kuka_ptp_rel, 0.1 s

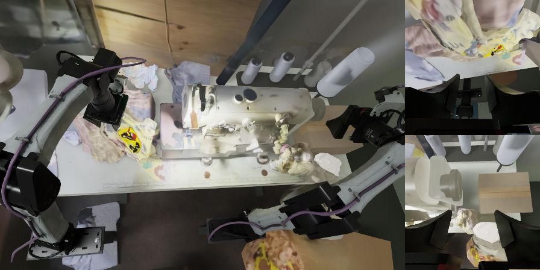R joints -62 96 107 -65 -47 -45, 272 -557 309, 83 -1 -55, -2 -100 -1, 87. L joints -20 109 103 -76 -1 -5, 332 153 160, 13 -3 -99, -26 -97 0, 51. Camera 3 -3 852, 38 -19 -90, -8 -98 17

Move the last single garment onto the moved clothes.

R: GRIP(87.0)
L: PTP_REL {A1 0.03, A2 -0.03, A3 -0.61, A4 0.66, A5 0.16, A6 0.03}
L: GRIP(50.6)
